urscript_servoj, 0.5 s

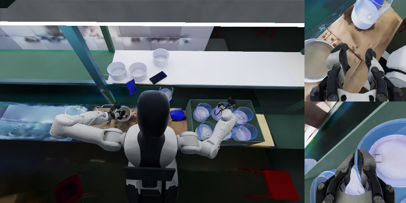R joints -85 -47 131 -84 -27 3 60, 435 -650 214, 81 -10 -58, -43 -77 -46, 6. L joints 89 32 -50 -128 10 -29 21, 284 252 256, 37 -74 -56, -75 -59 29, 33. Camera -184 -25 1356, 49 3 -87, 3 -100 -1
servoj([-1.4833, -0.8215, 2.2841, -1.4628, -0.4641, 0.0501, 1.0475]) # right
rq_move(243) # right
servoj([1.5578, 0.5528, -0.8728, -2.2350, 0.1822, -0.4981, 0.3708]) # left
rq_move(185) # left

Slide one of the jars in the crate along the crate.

servoj([-1.4264, -0.7801, 2.2724, -1.3436, -0.4437, -0.0160, 1.0284]) # right
rq_move(255) # right
rq_move(184) # left
